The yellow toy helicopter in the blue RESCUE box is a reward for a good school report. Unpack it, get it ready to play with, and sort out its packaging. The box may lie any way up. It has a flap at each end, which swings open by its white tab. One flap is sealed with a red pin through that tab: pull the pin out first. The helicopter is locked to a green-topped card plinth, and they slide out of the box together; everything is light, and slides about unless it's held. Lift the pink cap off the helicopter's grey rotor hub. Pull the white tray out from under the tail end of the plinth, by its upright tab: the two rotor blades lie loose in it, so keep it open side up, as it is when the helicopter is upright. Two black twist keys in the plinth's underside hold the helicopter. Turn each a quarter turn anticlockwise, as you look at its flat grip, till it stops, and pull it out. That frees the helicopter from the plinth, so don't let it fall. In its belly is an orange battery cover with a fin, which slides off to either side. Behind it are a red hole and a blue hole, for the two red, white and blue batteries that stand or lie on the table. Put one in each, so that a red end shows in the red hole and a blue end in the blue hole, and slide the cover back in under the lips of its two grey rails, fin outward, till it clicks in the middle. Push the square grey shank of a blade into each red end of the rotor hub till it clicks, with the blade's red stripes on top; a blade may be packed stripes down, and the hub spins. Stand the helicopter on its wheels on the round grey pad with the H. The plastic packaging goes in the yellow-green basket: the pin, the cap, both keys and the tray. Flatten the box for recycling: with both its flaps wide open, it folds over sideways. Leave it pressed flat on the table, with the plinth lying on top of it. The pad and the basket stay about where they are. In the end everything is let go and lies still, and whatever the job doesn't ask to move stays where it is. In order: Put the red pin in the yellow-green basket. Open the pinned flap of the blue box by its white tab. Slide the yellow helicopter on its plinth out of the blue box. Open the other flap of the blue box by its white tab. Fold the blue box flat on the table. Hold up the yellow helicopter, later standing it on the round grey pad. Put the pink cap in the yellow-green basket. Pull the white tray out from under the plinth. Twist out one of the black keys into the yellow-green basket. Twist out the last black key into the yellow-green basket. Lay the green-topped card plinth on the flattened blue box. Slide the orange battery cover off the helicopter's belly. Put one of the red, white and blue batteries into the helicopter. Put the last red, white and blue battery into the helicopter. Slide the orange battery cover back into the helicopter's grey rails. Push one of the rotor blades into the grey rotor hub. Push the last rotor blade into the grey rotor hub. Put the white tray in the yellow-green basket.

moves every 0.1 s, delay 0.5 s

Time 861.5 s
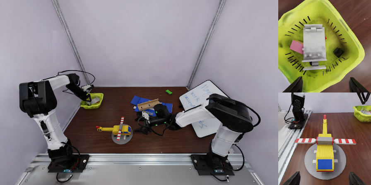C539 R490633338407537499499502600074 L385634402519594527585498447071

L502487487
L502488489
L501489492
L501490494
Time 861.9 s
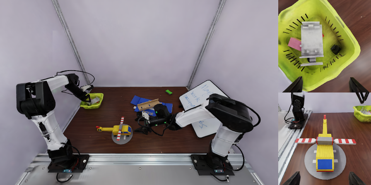C539 R490633338407537499499502600074 L385632400519594527585498447071

L501490494
L501490494
L501491495
L501493497
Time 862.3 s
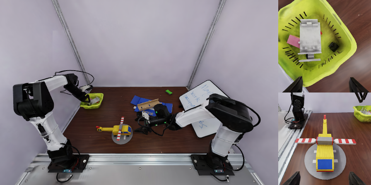C539 R490633338407537499499502600074 L385631398519594527585498447071

L501498498
L501502499
L501502500
hold
hold
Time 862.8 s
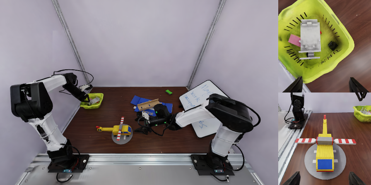C539 R490633338407537499499502600074 L385629396519594528585499447071

hold
hold
hold
hold
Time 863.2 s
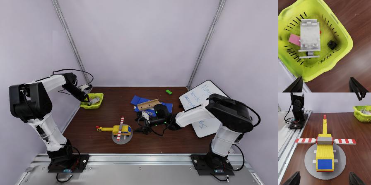C539 R490633338407537499499502600074 L385628396519594528584499447071

hold
hold
hold
hold
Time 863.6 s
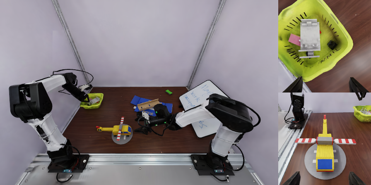C539 R490633338407537499499502600074 L385628396519594528584499447071

hold
hold
hold
hold
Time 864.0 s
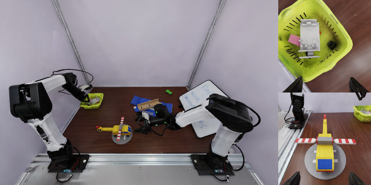C539 R490633338407537499499502600074 L386628396519594528584499446071

done
